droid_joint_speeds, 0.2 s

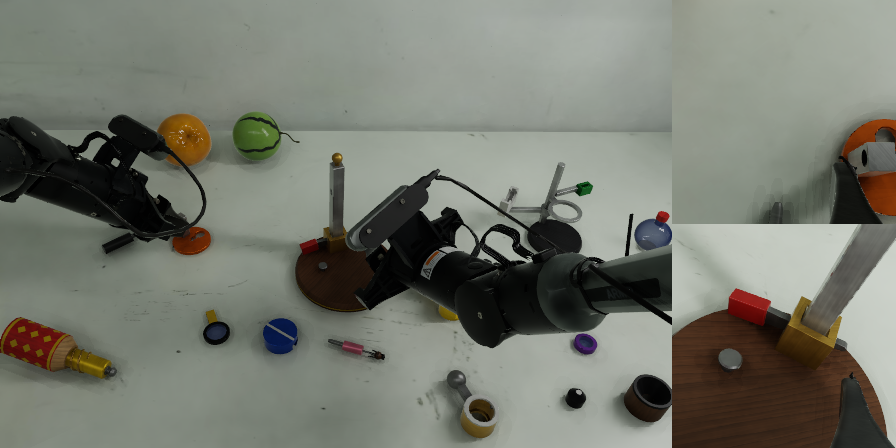R joints 27 128 -71 1 -27 -25, 509 -34 53, 80 40 -44, 57 -74 36, 25. L joints 4 132 -102 -43 42 72, 558 229 42, 46 -43 -78, -66 -75 2, 32. Camera 18 28 527, 74 -2 -67, -1 -100 1

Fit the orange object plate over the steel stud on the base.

[0.00, 0.00, 0.00, 0.00, 0.00, 0.00, 0.75, -0.03, 0.08, -0.06, 0.00, -0.03, -0.01, 0.68]
